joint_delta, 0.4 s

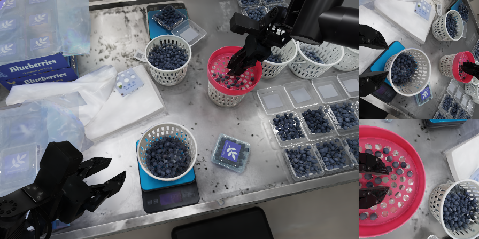R joints -79 -17 95 -55 -40 36 45, 587 -46 148, 10 37 -92, 97 -26 1, 22. L joints -14 126 -67 -127 64 -19 -20, 281 370 271, 41 -49 -77, -77 -64 0, 43. Camera 135 249 826, 40 -10 -91, -21 -98 1

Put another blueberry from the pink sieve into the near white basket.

R499500502498500504500493 L500500500500500500500501
